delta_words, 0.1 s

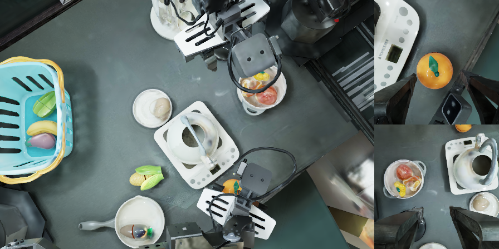R 68 488 190, 16 95 -27, -87 1 -49, 35. L 113 644 -76, 22 93 29, 91 -9 -41, 62. Camera 703, 0 99 14, 100 0 0

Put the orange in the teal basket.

R right 0 tipaway 0 open 1 L left 3 down 21 away 3 tipleft 2 open 1
